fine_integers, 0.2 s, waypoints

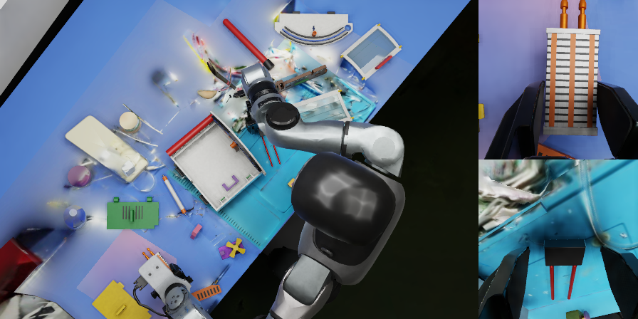R 238 -126 13, -20 13 -97, -63 -77 2, 54. L 243 290 43, 50 -11 -86, -24 -97 -2, 38. Camera 130 154 1206, 10 -15 -98, -84 -55 0
23763,-12612,1319,-28818,10319,3635,5361,24270,29032,4344,29641,-3689,8104,3788

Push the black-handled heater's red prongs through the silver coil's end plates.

24762,-13073,2043,-29111,10172,3015,1070,24246,29034,4324,29643,-3686,8086,0
